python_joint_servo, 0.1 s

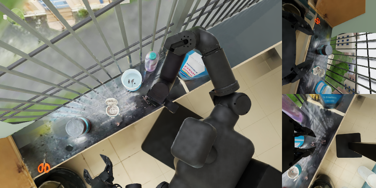R joints 70 -149 -37 -130 14 11 48, 271 -113 88, 3 0 -100, 3 100 0, 41. L joints 20 9 30 -153 -15 68 -56, 375 349 230, 79 -19 -59, -26 -97 -4, 103. Camera 286 9 1407, 5 -8 -100, -85 -53 0
right.servo_j([1.218, -2.604, -0.645, -2.273, 0.250, 0.188, 0.831])
right.gripper.move(0.041)
left.servo_j([0.343, 0.151, 0.521, -2.666, -0.270, 1.189, -0.982])
left.gripper.move(0.103)

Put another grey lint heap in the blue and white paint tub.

right.servo_j([1.341, -2.661, -0.609, -2.243, 0.305, 0.260, 0.791])
